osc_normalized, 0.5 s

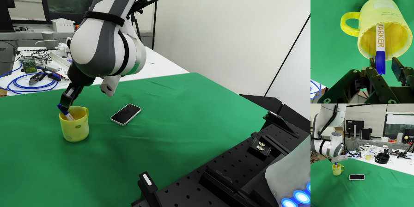R 560 309 128, 25 38 -89, -83 55 0, 34. Camera 43 355 459, 66 -53 -53, -55 -83 13

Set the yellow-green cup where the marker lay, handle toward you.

[-0.097, -0.053, 0.158, -0.274, 0.142, 0.341, 0.24]
